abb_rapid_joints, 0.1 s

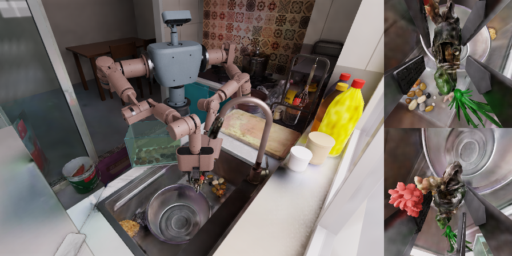R joints -24 101 94 -32 -4 100 38, 576 -166 10, -4 6 -100, -48 -87 -4, 53. L joints 5 109 17 -55 -75 44 -49, 542 -135 7, 36 -44 -82, -61 -78 15, 67. Camera 1101 -463 706, -73 38 -56, 46 89 0
T_ROB_R: MoveAbsJ [-23.9,101.4,93.7,-31.8,-4.1,99.8,37.7], vmax, fine, tool0;
T_ROB_R: g_MoveTo 52.6;
T_ROB_L: MoveAbsJ [5.2,109.4,17.1,-54.9,-75.4,44.0,-48.8], vmax, fine, tool0;
T_ROB_L: g_MoveTo 66.7;

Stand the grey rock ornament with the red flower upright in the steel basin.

T_ROB_R: g_MoveTo 12.2;
T_ROB_L: MoveAbsJ [3.5,107.9,16.1,-58.2,-74.9,45.1,-50.2], vmax, fine, tool0;
T_ROB_L: g_MoveTo 65.7;
